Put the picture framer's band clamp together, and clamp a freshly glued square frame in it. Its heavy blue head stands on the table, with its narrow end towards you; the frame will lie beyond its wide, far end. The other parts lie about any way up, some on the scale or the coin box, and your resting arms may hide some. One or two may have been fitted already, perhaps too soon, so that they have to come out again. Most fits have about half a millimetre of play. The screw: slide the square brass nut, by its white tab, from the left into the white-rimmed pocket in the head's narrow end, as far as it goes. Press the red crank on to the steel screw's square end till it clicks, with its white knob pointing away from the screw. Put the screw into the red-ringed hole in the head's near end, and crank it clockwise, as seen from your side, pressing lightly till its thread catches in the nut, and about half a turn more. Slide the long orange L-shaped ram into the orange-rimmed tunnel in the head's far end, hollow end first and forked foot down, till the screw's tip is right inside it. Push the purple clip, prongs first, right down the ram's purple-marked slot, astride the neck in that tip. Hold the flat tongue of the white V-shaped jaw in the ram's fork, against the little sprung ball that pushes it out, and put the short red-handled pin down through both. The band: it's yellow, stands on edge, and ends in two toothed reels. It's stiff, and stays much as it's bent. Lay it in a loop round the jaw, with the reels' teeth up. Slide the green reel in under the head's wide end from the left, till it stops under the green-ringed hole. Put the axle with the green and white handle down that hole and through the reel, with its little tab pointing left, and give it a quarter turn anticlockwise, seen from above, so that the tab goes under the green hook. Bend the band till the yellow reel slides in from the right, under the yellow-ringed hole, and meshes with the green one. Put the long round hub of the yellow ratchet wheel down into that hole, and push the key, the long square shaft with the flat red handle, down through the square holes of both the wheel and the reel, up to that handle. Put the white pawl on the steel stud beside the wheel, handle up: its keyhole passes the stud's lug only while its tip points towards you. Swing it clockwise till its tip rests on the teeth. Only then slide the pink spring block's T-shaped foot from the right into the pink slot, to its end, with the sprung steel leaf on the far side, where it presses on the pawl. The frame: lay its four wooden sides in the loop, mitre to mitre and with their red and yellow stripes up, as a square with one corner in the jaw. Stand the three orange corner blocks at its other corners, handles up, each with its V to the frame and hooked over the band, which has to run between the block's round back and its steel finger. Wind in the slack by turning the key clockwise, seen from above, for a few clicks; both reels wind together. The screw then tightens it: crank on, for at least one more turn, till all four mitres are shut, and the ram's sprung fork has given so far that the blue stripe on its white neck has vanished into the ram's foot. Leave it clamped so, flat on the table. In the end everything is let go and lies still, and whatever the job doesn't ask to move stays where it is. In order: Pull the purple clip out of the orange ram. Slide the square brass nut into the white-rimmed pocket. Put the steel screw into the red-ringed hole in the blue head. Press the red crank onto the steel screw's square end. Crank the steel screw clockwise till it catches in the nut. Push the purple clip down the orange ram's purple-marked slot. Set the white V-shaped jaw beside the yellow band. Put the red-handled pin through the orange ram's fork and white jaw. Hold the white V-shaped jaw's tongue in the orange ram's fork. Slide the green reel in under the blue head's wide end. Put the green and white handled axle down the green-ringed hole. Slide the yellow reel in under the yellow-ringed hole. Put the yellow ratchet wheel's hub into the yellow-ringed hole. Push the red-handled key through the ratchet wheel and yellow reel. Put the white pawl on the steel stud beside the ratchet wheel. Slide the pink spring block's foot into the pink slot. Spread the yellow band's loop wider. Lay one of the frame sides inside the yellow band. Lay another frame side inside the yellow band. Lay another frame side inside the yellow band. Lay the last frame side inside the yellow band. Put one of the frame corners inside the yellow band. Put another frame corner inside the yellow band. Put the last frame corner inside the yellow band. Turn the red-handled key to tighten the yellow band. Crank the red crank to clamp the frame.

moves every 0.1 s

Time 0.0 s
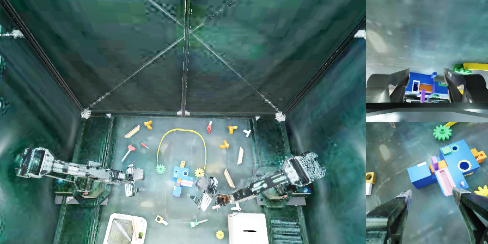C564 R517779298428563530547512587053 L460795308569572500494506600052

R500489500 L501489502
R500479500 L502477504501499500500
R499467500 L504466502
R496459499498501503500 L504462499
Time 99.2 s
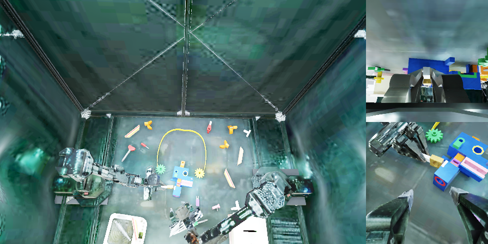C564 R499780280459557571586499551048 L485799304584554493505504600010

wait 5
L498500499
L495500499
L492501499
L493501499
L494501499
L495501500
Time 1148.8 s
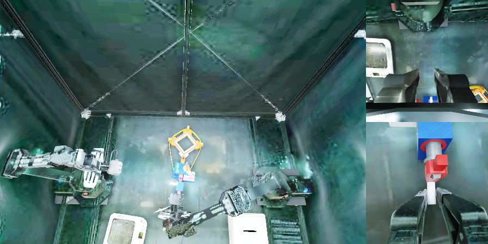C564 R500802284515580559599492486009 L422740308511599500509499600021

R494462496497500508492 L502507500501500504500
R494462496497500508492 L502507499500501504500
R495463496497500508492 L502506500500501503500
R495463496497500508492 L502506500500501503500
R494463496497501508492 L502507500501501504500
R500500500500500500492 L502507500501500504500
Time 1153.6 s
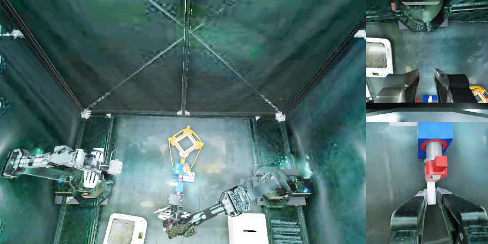C564 R499804284513580559599494486009 L422740308511599501508498600021

R503510498 L502506500500501503500
R503510499 L502506500500501503500
R503510499 L502506500501500503500
R503510499 L502506500501500503500
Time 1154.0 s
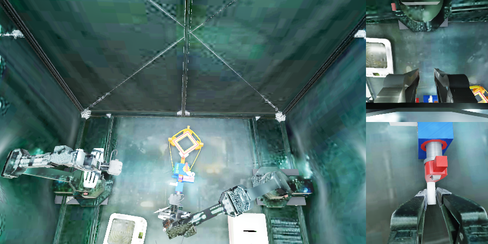C564 R499804284513580559599494486009 L422740308511599501509499600021

R503510499 L502506500500501503500
R503510499 L502506499500501503500
R503508498 L502506500500501503500
R502506499 L502506500501500503500
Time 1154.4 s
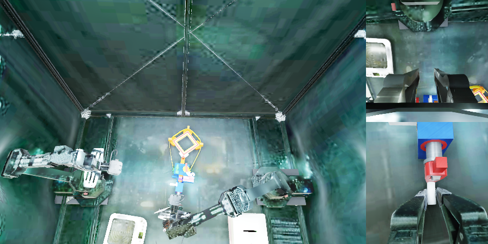C564 R499805284514579559599493486009 L422740308511599500509499600021

R502505499 L502506500501500503500
R502505499 L502506500500501503500
R502504499 L502506500500501503500
R502504499 L502506500500501503500
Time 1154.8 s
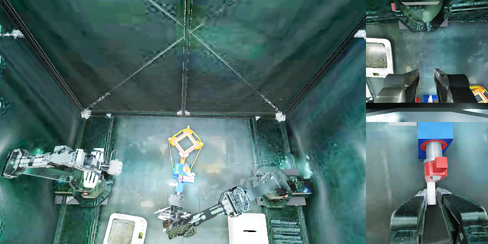C564 R499805284514579559599493486009 L422740308511599501509498600021

R502504499 L502506500501500503500
R502504499 L502506500501500503500
R502504499 L502506500500501503500
R502504499 L502506499500501503500
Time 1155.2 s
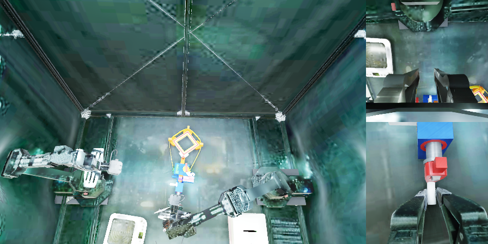C564 R499805284514579559599493486009 L422740308511599501509498600021

R502504499 L502506499500501503500
R502504499 L502506500501500503500
R501503499 L502506500501500503500
R501503499 L502506500500501503500
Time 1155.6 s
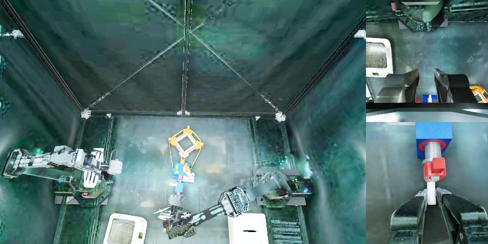C564 R499805284514579559599493486009 L422740308511599501508498600021

R501502499 L502506500500501503500
R501502499 L502506500500501503500
R501502499 L502506500501500503500
R501502499 L502506500501500503500
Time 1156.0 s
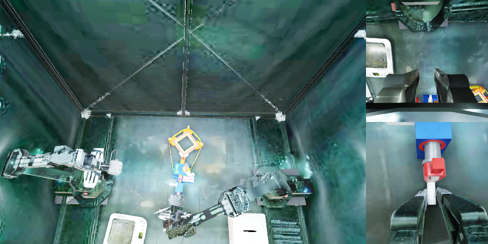C564 R500805284514579559599493486009 L422740308511599501509499600021

R501502499 L502506500500501503500
R501502499 L502506499500501503500
R500502499 L502506500500501503500
R500502499499500500514 L513506498499495504495
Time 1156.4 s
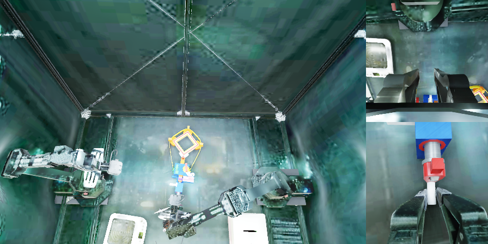C564 R500806284514579559599492486010 L422740308511599500508499600020

R500502499499500500512 L524506495497489504495
R500502499499500500509 L536507494495484505493
R501502499 L542507494495481504500
R501502499 L530506497497487504500
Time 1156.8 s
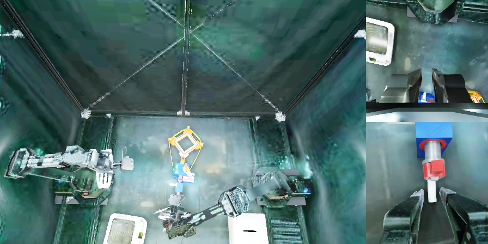C564 R499806284514580559599493486020 L431741306508600497491503600013

R501501500504499501500 L530507497497487503500
R501501502509499503500 L536509496496484504500
R502502502508499502500 L529508497497488503500
R503503499508498501500 L530509497497488503500
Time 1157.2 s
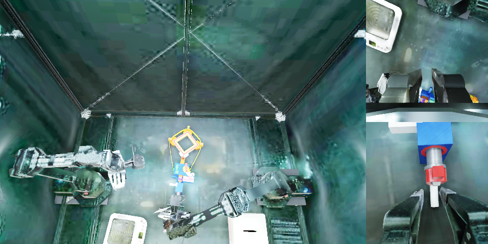C564 R499805286512576563599497485020 L441743305506600495475507596013

R503503498510498501500 L535511497496484503500
R503504498508498501500 L528511498497488503500
R503503496504498500500 L529512499497487503495
R503503497 L534514498496484503495
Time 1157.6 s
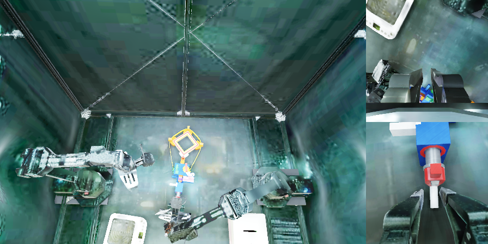C564 R499805286510571569599500485020 L452747304505599491456510589009

R503503497 L527512499497487503500
R502503497 L528514500497487503500
R502503497 L532516499497484504500
R502503497 L526514500497488503500
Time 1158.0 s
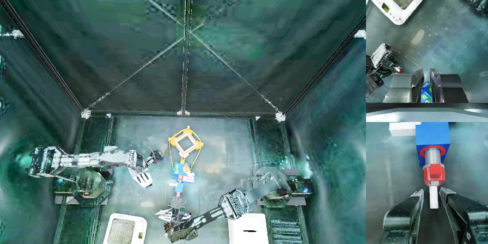C564 R499805286510571569599500485020 L462751303503599488440512579007

R502503497 L527516500497487503500
R502503497 L531520500497484503500
R502503497 L524516500497488503500
R502502497 L525518501497487503500
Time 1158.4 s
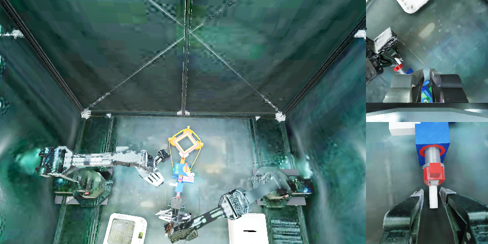C564 R499806286510571570599500486020 L470756303503599485428512568007

R501502497 L529521501497484504500
R501501498 L524518501498488503500
L524520501497487503500
L528524502497484504500
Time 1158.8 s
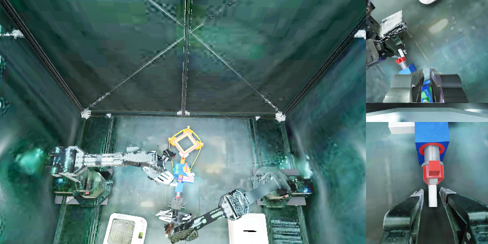C564 R499806286510571570599500486020 L479762303502598482416512554007

L522520503498487503500
L522521502498487503500
R501501499 L525525502497485504500
L520521502498488504500
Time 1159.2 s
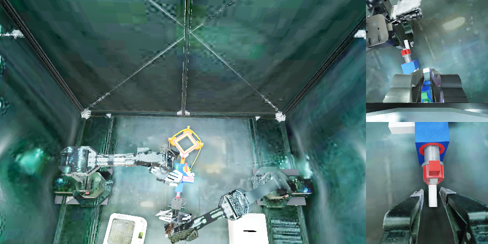C564 R499806286510571570599500486020 L487770303501598480408509538007

L520523504498487503500
L523526503497485504500
L519522503498487503500
L516520503498489503500
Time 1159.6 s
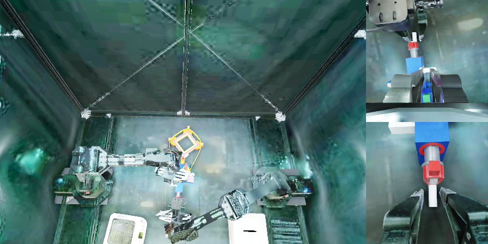C564 R499806286510571570599500486020 L493777304501597478403506523007

L515520503498489503500
L514520503498489503500
L512516503499491502500
L507510502499495501500
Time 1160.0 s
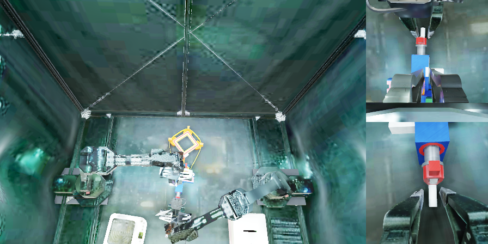C564 R499806286510571570599500486020 L498783304501597476401504510007

L506508502499496501500
L505508502500495501500
L506508502500495501500
L505508502499496501500
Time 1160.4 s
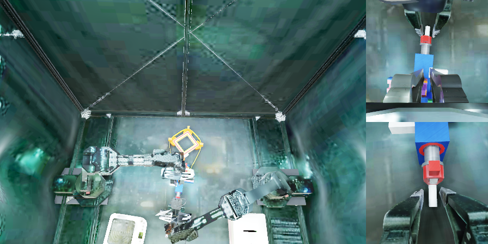C564 R499806286510571570599500486020 L500785304501597475400503506007

L505508502499496501500
L505508503499496501500
L504507502500496501500
L502504502
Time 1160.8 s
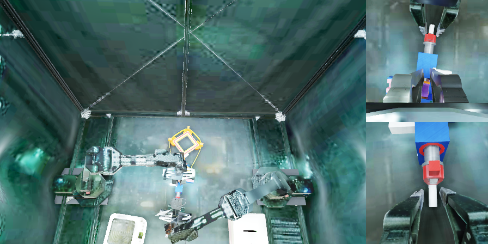C564 R499806286510571570599500486020 L502788305501597475400502501007

L501502501
hold
hold
L500504500
L499506499
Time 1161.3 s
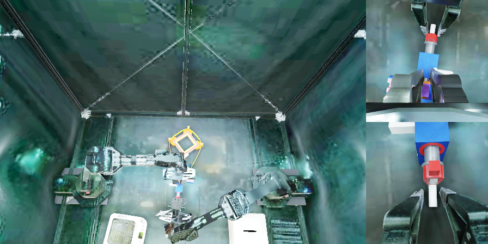C564 R499806286510571570599500486020 L502788305502597475400502500007

L499508498500500501493
L498511497500500501493
L497509497
L496509497
